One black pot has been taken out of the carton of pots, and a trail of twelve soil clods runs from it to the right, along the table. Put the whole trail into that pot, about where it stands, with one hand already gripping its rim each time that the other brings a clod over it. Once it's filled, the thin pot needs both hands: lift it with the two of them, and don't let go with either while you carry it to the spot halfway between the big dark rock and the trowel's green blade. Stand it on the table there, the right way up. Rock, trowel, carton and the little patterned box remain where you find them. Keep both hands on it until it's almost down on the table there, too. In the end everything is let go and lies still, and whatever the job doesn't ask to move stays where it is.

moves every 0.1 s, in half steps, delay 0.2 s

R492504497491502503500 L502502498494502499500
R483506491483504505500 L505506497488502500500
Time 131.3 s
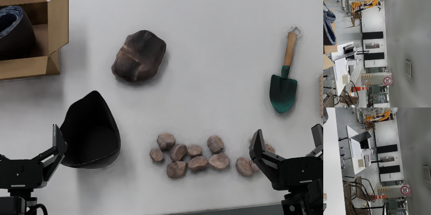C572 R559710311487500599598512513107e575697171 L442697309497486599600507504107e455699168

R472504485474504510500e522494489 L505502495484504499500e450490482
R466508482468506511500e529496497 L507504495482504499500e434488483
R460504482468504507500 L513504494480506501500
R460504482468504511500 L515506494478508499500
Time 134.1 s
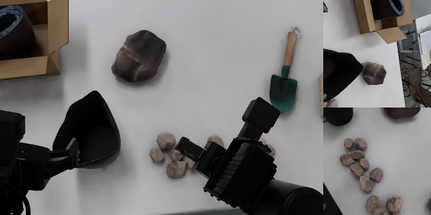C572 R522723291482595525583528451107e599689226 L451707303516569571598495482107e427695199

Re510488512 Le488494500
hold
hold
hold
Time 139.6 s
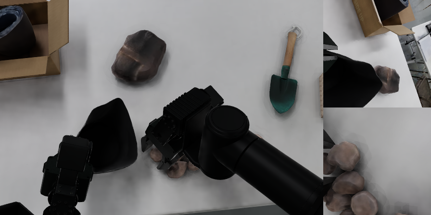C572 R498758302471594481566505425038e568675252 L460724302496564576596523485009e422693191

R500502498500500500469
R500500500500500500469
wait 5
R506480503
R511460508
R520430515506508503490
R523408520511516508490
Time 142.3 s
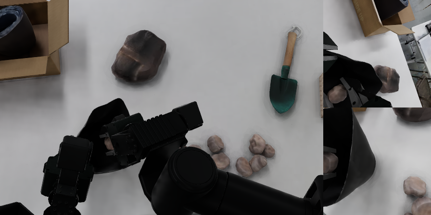C572 R474734303455588515534532412031e568680248 L460724302496564576596523485009e422693191

R488530502
R485530504e485490508
R486530502e484488510
R489520506
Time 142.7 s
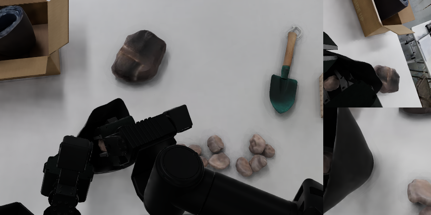C572 R471742304455588514534531411031e563680247 L460724302496564576596523485009e422693191

R491514505
R491512503
R491512503
R491512503
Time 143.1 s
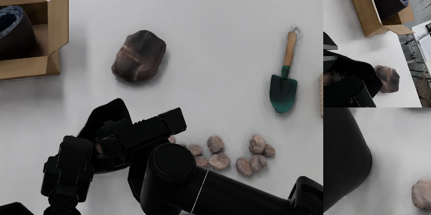C572 R469745305455588514534532412031e560679248 L460724302496564576596523485009e422693191

R492512501
R493510503
R497502504502500498514
R502498502502500498510
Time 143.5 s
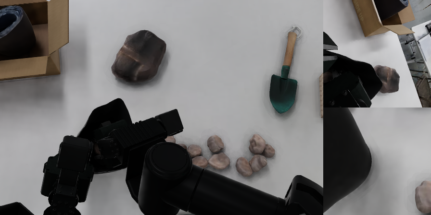C572 R467748305455588514534531411031e559678249 L460724302496564576596523485009e422693191

R498498500500500500508
hold
hold
hold
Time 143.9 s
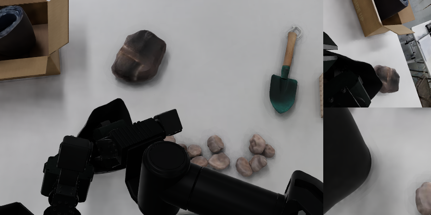C572 R467748305455588515534532411040e559677250 L460724302496564576596523485009e422693191

hold
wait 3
R515474496
R528450492
R538422488
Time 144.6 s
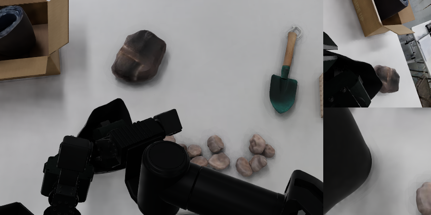C572 R468746305456589515534531411040e561676250 L460724302497564576596523485009e422693191

R546402489
R552392492e564496504
R552394490e559494501
R556432491500492498508
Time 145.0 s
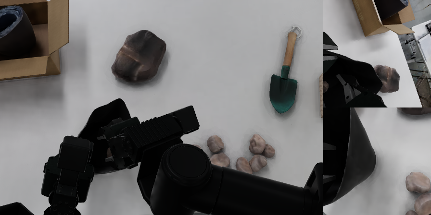C572 R478728302457589514535531412040e573675253 L460724302497565576596523485009e422693191

R565462498503484492508
R547482508503490492505
R542508505502484488500
R552526502503474484500
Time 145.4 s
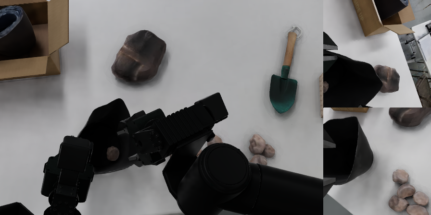C572 R488718300458590512541530414047e582672254 L460724302497564576596523485009e422693191

R549524512502484488500
R547526511502484488500
R554534507503476484500
R549528510502484486500
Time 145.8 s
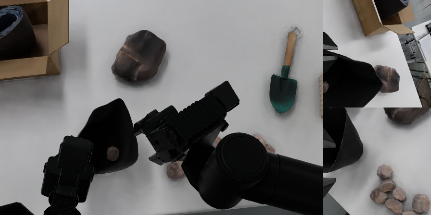C572 R496723300465594506558527423047e589669255 L460724302497564576596523485009e422693191

R547526510502484486500
R556534507503474482500
R549528510502484486500
R547528511502484486500
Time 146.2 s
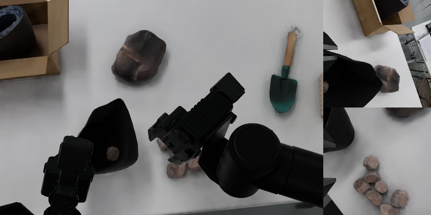C572 R507730301475597502573520434047e593666255 L460724302496564576596523485009e422693191

R555536509501474484500
R549528510500484486500
R545524509502486488500
R544528505502480488500
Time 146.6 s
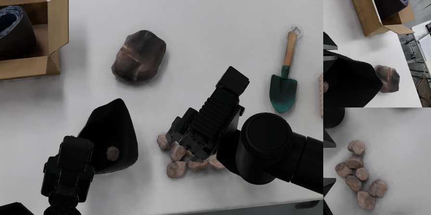C572 R515735302484599500582514444047e595663256 L460724302496564576596523485009e422693191

R549528510502482486500
R527514508501490492500
R521512505501492494500
R524514504501490494500
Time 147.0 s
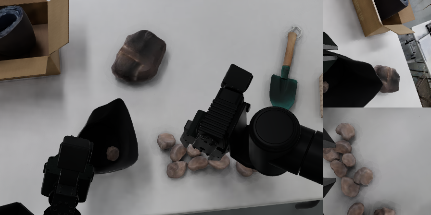C572 R523740303492600499589507455047e596662257 L460724302496564576596523485009e422693191

R523514506501492494500
R521510505503494494500
R517510505503494496500
R514508502501494496500e501486508
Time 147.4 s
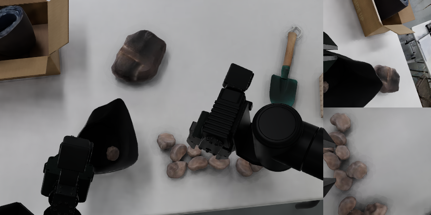C572 R527743304497600500592503461047e596660257 L460724302496564576596523485009e422693191

R515508504501496496500e499484508
R515506506501494496500
R512506502501494496500
R504502503
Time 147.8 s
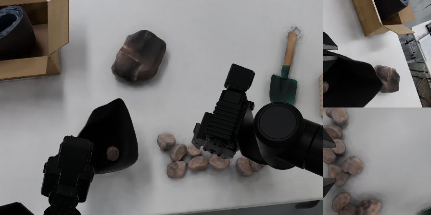C572 R530745304499600500594501465047e596659258 L460724302496564576596523485009e422693191

R500500500
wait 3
R506514513
R510526526
R510538524
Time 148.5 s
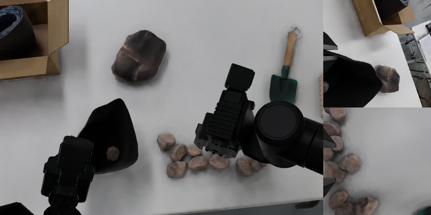C572 R531746305500600500594500466047e595659258 L460724302496564576596523485009e422693191

R506538515
R503536507
R502524502
R500520498
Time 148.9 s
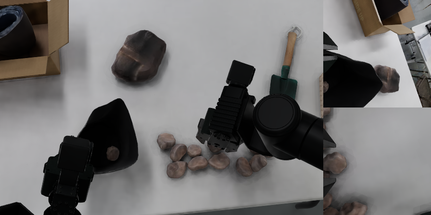C572 R532753309500600501594500466047e592660259 L460724302496564576596523485009e422693191

R500520498
R500520498
R500518498
R498516498
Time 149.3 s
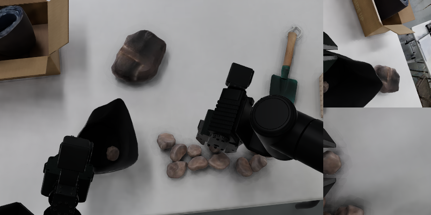C572 R533756309500600500594500466047e590661259 L460724302496564576596523485009e422693191

R498518498
R498518498
R501510496500500500460
R501504496500500500460
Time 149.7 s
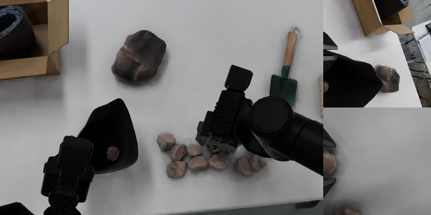C572 R533759310500600500594500466047e588662259 L460724302496564576596523485009e422693191

R500502498500502500462
R500502500500502500462
R500502498498500502462
hold
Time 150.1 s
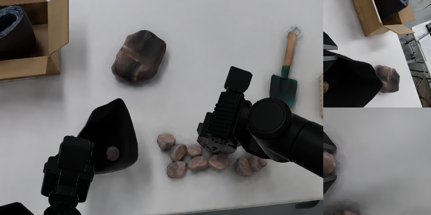C572 R532760309500600501594500466039e588663259 L460724302496564576596523485009e422693191

hold
hold
hold
R500478500
R500456500
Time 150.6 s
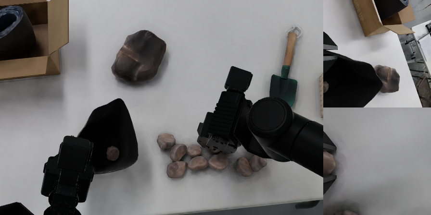C572 R532760309500600500594500466039e589662259 L460724302496564576596523485009e422693191

R493426505503512509490
R489408506501524516490
R474414500501528518490
R456422499501530518490
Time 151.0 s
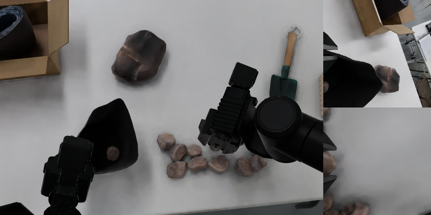C572 R532750308496600499591503460039e593661258 L460724302496564576596523485009e422693191

R439442488499524518490e506518487
R437456488499522516490e494526489
R441468487500518514490
R439466486500516514490
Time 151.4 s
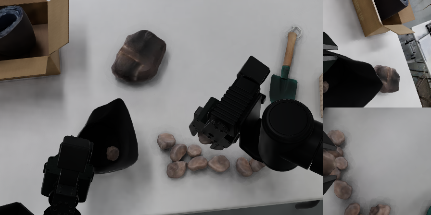C572 R522736308483599502578514439039e598661256 L460724302496564576596523485009e422693191

R435464488499520516490
R439466488500518514490
R439466488500518514490
R435462490499520516490
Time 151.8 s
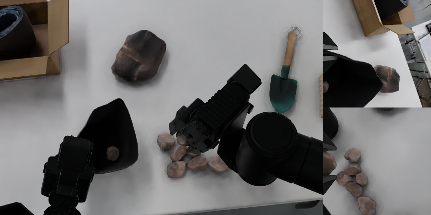C572 R512731306476597504569520430039e595664255 L460724302496564576596523485009e422693191

R437464486500516514490
R439464486500516514490e464526494
R435462488500520514490e459526493
R440466484498518514490
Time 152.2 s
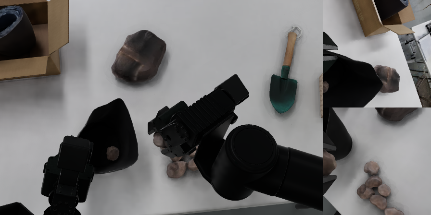C572 R500724304468594508555526421039e590668255 L460724302496564576596523485009e422693191

R435474490500518514490
R430482493501522516490
R449488490500512512490
R466520499
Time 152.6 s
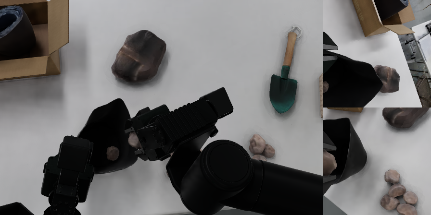C572 R486719302459590515537531413039e580673254 L460724302496564576596523485009e422693191

R468546513
R463560506
R477536502
R481538503
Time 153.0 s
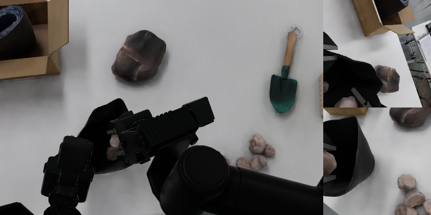C572 R479726303457589515535532412039e573676252 L460724302496564576596523485009e422693191

R472550512
R471558505
R479538503
R485530504
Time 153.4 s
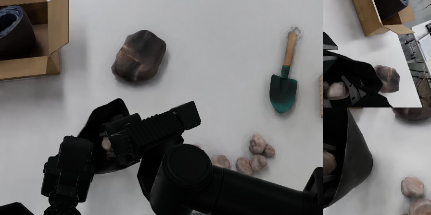C572 R475735304457589515535532412039e568677251 L460724302496564576596523485009e422693191

R483528507
R483528503
R485522504
R488516502
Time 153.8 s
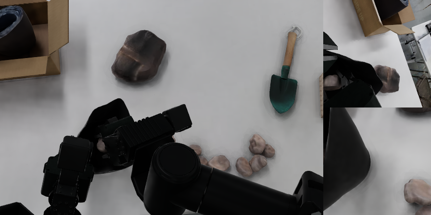C572 R472742305458589515535532412039e563678249 L460724302496564576596523485009e422693191

R489512502
R489510502
R491510503
R491510503
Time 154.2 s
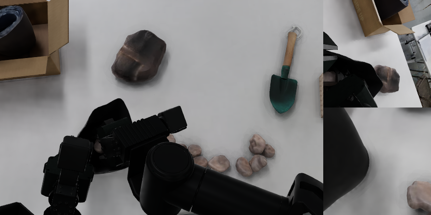C572 R470746306458589515535531412039e560678249 L460724302496564576596523485009e422693191

R491510503
R493502503502500500514
R497496504502500498509
R498496502500500500507
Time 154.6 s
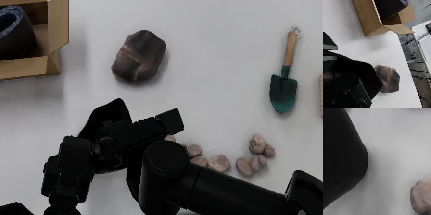C572 R469749306458589515535531412039e559677250 L460724302496564576596523485009e422693191

R496496501
R496496501
R498496502
R498496502
